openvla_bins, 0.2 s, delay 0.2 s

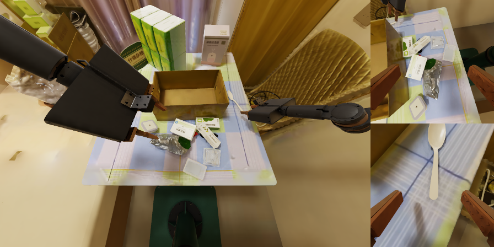R 317 -71 522, -31 -16 94, 86 -46 21, 62. L -68 -6 254, 62 41 67, -18 90 -39, 72. Base. Head 0 66. Camera 493, 0 -41 -91

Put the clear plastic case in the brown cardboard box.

128 116 99 128 128 128 219 128 128 128 128 128 128 254 128 128 128 128 128
